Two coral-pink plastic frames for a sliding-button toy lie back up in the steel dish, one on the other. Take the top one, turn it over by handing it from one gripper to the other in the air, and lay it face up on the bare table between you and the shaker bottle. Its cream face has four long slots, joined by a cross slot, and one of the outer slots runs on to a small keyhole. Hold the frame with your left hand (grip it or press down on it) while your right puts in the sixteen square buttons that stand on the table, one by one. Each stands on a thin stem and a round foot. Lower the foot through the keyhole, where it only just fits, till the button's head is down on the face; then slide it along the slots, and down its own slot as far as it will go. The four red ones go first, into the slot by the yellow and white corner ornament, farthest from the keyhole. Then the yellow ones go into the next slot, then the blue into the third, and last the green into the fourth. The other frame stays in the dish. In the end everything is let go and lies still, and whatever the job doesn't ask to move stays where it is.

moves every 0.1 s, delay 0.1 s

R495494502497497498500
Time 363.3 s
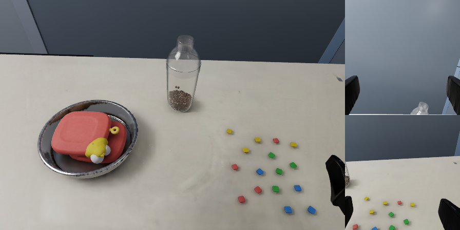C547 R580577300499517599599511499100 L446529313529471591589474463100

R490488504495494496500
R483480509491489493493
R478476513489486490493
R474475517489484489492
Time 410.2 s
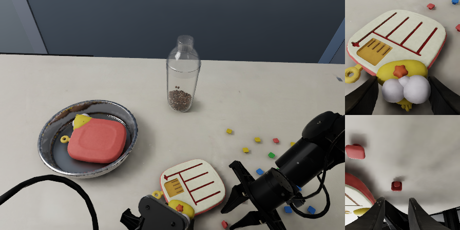C547 R534620291443579477535498406025 L510625295544555572585500448057

hold
hold
R498501500503501494500
R497501500506501487500
R497503500508502482493
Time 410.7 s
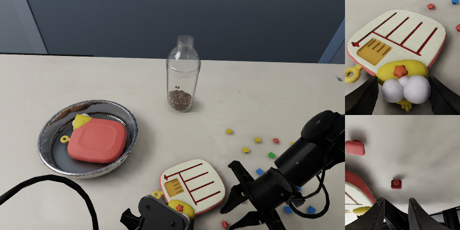C547 R534619290445581478535498406025 L510625295544555572585500448057

R498504501508503479493
R498504503509503479492
R497503504509503479495
R497502505510503479493
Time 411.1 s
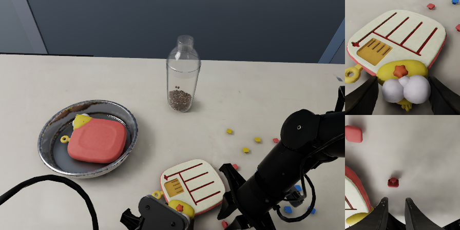C547 R532620289465592484535497406016 L510625295544555572585500448057

R496502505510503479495
R497502505510503480500
R496502504510503480500
R498506504507503485500
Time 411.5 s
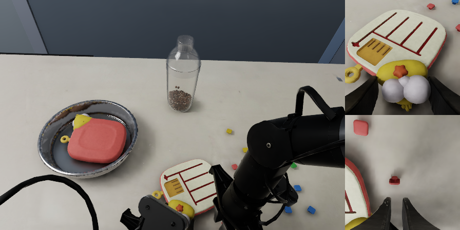C547 R530620289487599494533499406011 L510625295544555572585500448057

R500510502504502490500
R502512500501501494500
R501513500501500496500
R499512501
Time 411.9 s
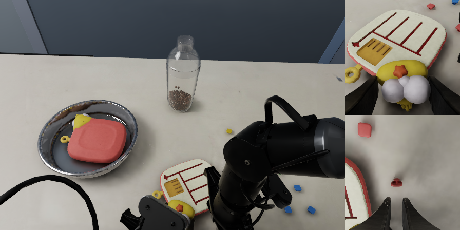C547 R530622289498600499531500405011 L510625295544555572585500448057

R499510502
R499507502
R500506501
R500506500
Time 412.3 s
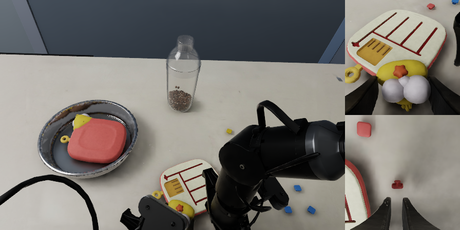C547 R529623289499600500531500405011 L510625295544555572585500448057

R500505500
R500505501
R501504500
R501503500
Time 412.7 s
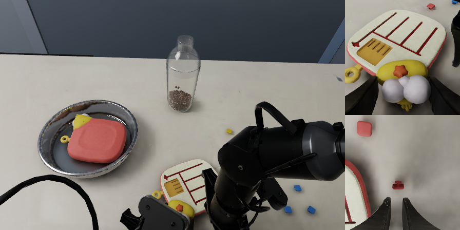C547 R529624289499600500531500405011 L510625295544555572585500448057

R501502499
hold
hold
hold
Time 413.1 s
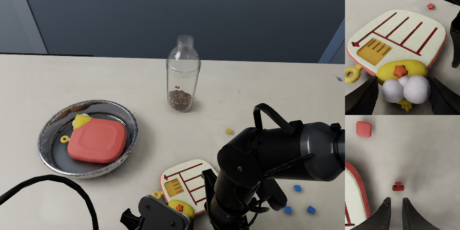C547 R529624289500600500531500405011 L510625295544555572585500448057

hold
hold
R500500500500500500490
R500500500500500500490
hold
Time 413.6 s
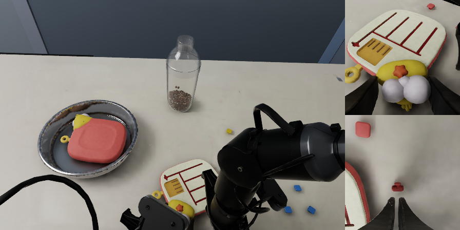C547 R529624289500600500531500405001 L510625295544555572585500448057

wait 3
R504500502
R508501503
R508501504
R508500505
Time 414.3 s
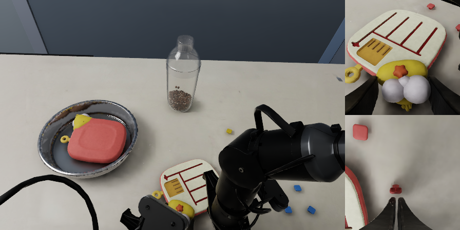C547 R531625289500600499531499405000 L510625295544555572585500448057

R506499505
R506498505
R504498504
R502497504
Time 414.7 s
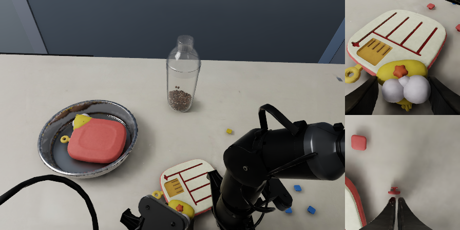C547 R533626290501600499531499405000 L510625295544555572585500448057

R501493504
R500490504
R502489504501501501524
R503488504501501500524
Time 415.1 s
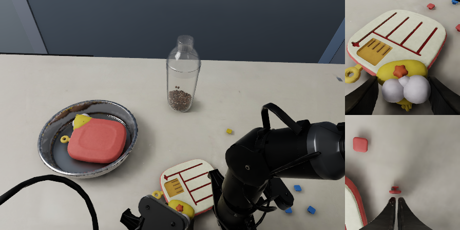C547 R533625290501600499531499405004 L510625295544555572585500448057

R503490504500501500516
R501492504
R500493504
R499494504
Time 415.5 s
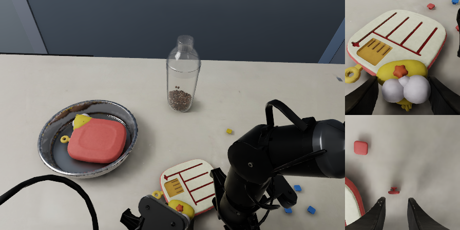C547 R534624290501600499531498405023 L510625295544555572585500448057

R499494503
R499494503
R499495503
R499497502
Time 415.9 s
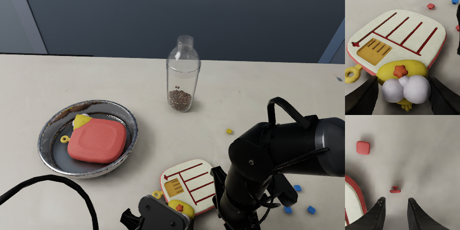C547 R534623290501600499531499405023 L510625295544555572585500448057

hold
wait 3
R502503501501498499500
R504505501501497498500
R505507502502497497500
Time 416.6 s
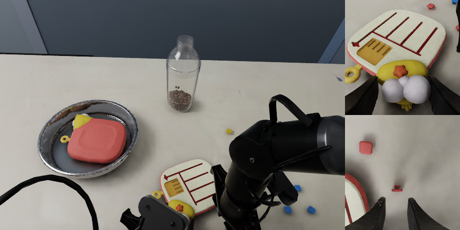C547 R534622291501600500531500405023 L510625295544555572585500448057

R504507501501497497500
R503510500
R503513499
R502513498
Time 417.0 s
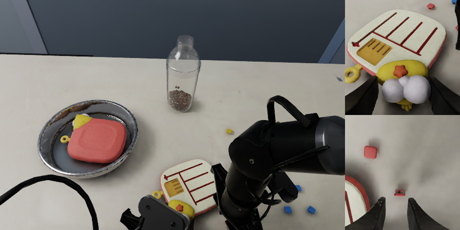C547 R535623292503600501533500406023 L510625295544555572585500448057

R502510498
R502508498
R502507497
R502507497
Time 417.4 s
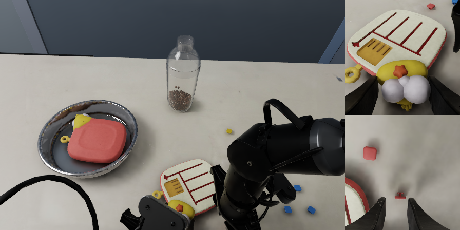C547 R535624292503600501533500406023 L510625295544555572585500448057

R502506497
R502505498
R501503499
hold
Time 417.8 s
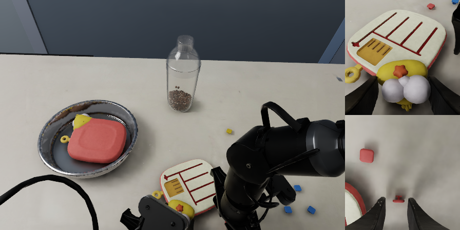C547 R535626292503600501533500406023 L510625295544555572585500448057

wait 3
R500500499
R500501498
R500501498500500500490
R500500499500500501490
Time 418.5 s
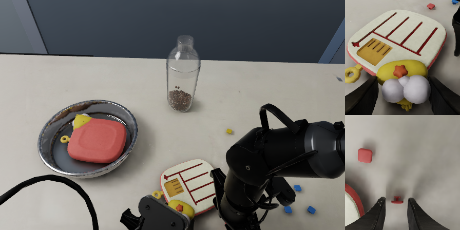C547 R535626291504600501534499406021 L510625295544555572585500448057

R499500500500500501494
hold
hold
hold
R499499501501501500486
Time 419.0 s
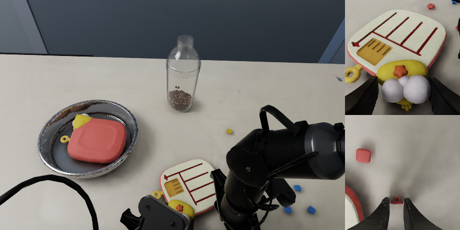C547 R536626291504600501534500406014 L510625295544555572585500448057

R499499500500501500486
R500499500500501500488
R500499500500500500488
R499499500500500500488
R500495500499501505490
R500490500497501509490
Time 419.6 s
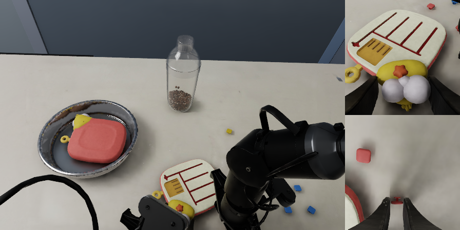C547 R536626291503600501534500406013 L510625295544555572585500448057

R500491500495500515490
R499494500493499519490
R499497499492499521490
R498498499492499522490
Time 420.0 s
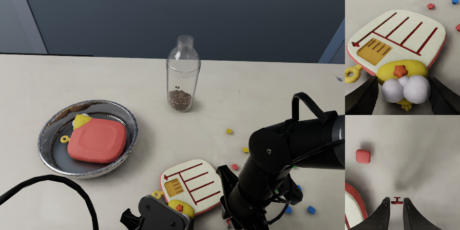C547 R536624291485599493533499406013 L510625295544555572585500448057

R498497499493499523490
R498497498492499523490
R498497496491498522490
R497498495491498522490
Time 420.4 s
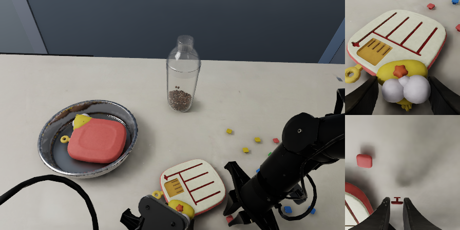C547 R536623293461591487532500405013 L510625295544555572585500448057

R497498495491498522490
R498498495491499522490
R498498495493499516490
R497498495496499509490
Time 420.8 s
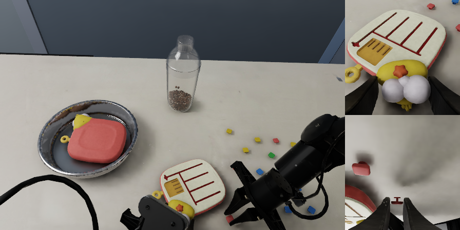C547 R536623293443580480533500406013 L510625295544555572585500448057

R498498496497499504490
R498498496498499502490
R499499496498500502490
R499499497
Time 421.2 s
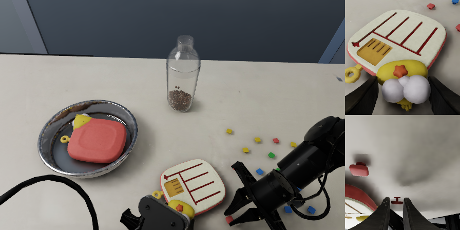C547 R536623292441578479534500406013 L510625295544555572585500448057

R499499497
R499499497
R500500498
hold
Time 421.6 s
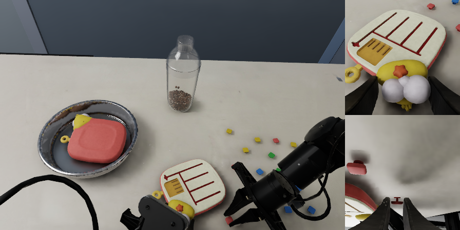C547 R536623292440577478534499406013 L510625295544555572585500448056

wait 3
R500503500
R500507500
R500509500
R501510502
R502508503
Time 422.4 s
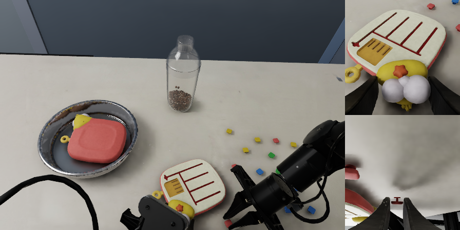C547 R535624291440576477534498406013 L510625295544555572585500448056

R502505503
R502503503
R502502503
R501502503501500499515
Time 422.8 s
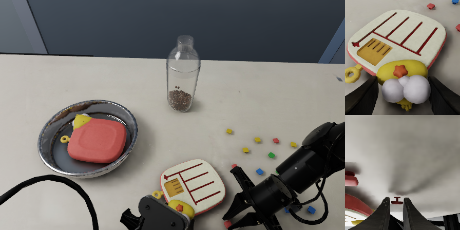C547 R535625291440576477534498406013 L510625295544555572585500448056

R501502503501500499515
R501502503501500499512
R501502503
R501501502
